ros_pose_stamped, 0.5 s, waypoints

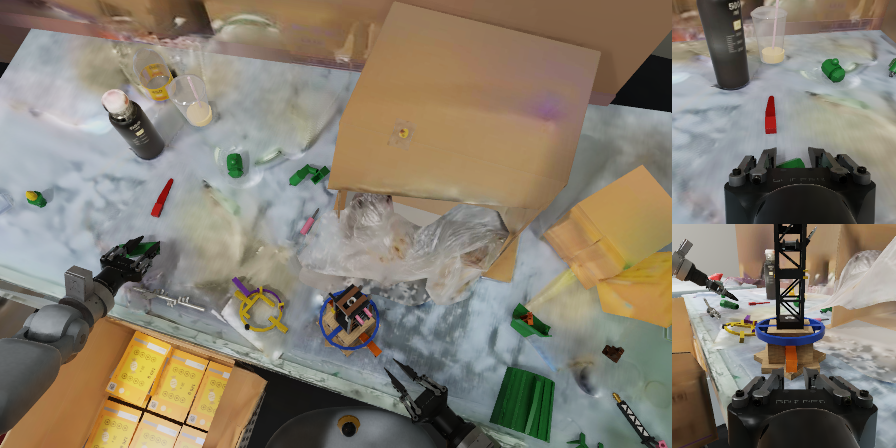R 241 -81 55, 74 62 -25, 64 -77 -1, 23. L 533 438 44, 76 -30 -57, -35 -93 2, 39. Camera 151 36 1158, 34 -1 -94, -4 -100 0
right_pose: {position: {x: 0.2413, y: -0.0810, z: 0.0551}, orientation: {x: -0.744, y: -0.267, z: -0.574, w: 0.213}}
right_gripper: {position: 0.0231}
left_pose: {position: {x: 0.5330, y: 0.4376, z: 0.0442}, orientation: {x: 0.873, y: -0.156, z: 0.453, w: 0.090}}
left_gripper: {position: 0.0391}

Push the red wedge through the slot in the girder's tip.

right_pose: {position: {x: 0.2405, y: -0.0811, z: 0.0552}, orientation: {x: -0.744, y: -0.268, z: -0.574, w: 0.213}}
right_gripper: {position: 0.0236}
left_pose: {position: {x: 0.5533, y: 0.4574, z: 0.0291}, orientation: {x: 0.873, y: -0.119, z: 0.466, w: 0.075}}
left_gripper: {position: 0.0375}
